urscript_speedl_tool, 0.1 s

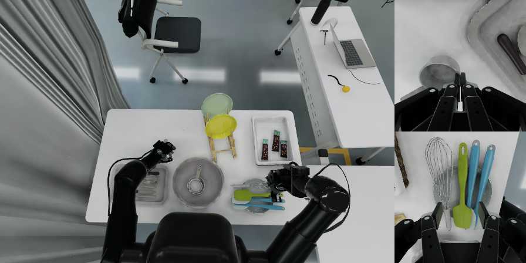R 339 1110 202, 0 100 0, 1 0 -100, 60. L -208 1189 391, -16 97 20, -67 4 -74, 4. Camera 1268, -1 91 41, 100 1 0

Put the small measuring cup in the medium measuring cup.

speedl(in_tool([0.000, 0.000, 0.000, 0.00, 0.00, 0.00]), a=5) # right
rq_move(80) # right
speedl(in_tool([0.015, 0.009, 0.027, -0.02, 0.04, -0.03]), a=5) # left
rq_move(255) # left
